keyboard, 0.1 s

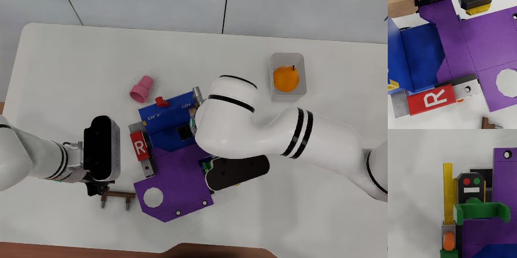R 6 717 224, -11 97 24, -94 -2 -35, 27. L -174 749 135, 21 97 6, 6 5 -100, 21. Camera 920, 0 95 30, 100 0 0

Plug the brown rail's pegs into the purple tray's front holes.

R> d1 r5 s1 z2 L> a3 f22 s5 e2 j3
